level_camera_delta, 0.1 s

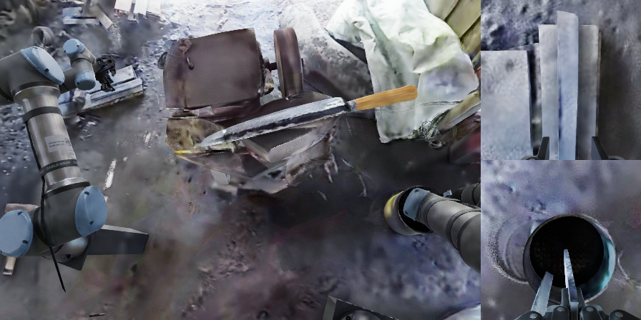R 479 1125 139, -7 100 4, -96 -7 28, 8. L -809 1363 765, -2 100 -1, 25 0 -97, 42. Camera 1431, -13 96 26, 99 14 0

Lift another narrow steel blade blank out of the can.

R426430512498497485492 L500500500500500500499
